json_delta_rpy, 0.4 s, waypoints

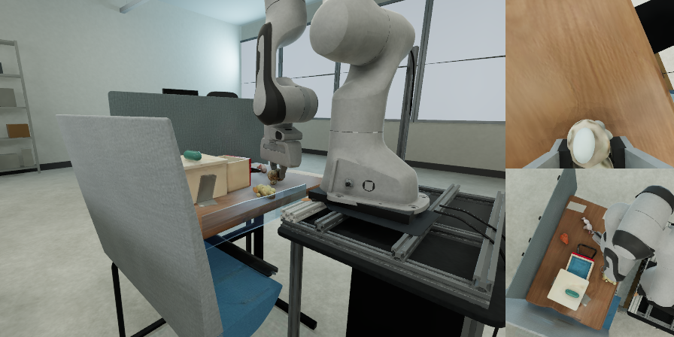R 260 -56 35, -2 1 -100, -92 38 2, 26. Camera -238 576 229, 68 -70 -22, -72 -70 0

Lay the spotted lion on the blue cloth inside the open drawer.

{"arm": {"position": {"x": 0.7, "y": 0.0, "z": 11.0}, "rotation": {"roll": 0.2, "pitch": 2.3, "yaw": 0.0}, "grip": 0.31}}
